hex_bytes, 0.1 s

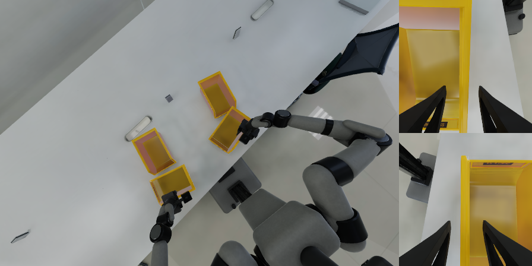R 236 851 80, -29 86 -41, -82 0 58, 44. L -120 850 -248, 19 98 10, 45 0 -90, 44. Camera 965, 0 99 11, 100 0 0

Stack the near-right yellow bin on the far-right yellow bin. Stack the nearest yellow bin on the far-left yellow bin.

7FF8008048008008008057FF7FE7FA8008008007F4
